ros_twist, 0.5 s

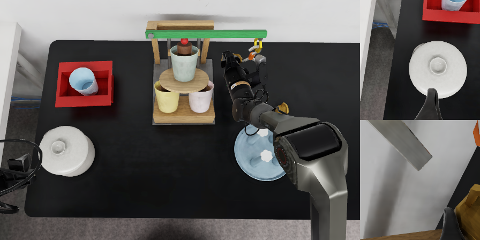R 565 -164 94, 89 10 -45, -40 -30 -87, 37. L 228 314 327, 55 4 -83, 8 -100 0, 57. Camera 149 -6 859, 28 -1 -96, -2 -100 0

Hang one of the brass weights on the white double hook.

right_twist: {linear: {x: 0.003, y: -0.030, z: -0.024}, angular: {x: -0.57, y: 0.09, z: 0.01}}
right_gripper: {position: 0.024}
left_twist: {linear: {x: 0.000, y: 0.000, z: 0.000}, angular: {x: 0.00, y: 0.00, z: 0.00}}
left_gripper: {position: 0.058}
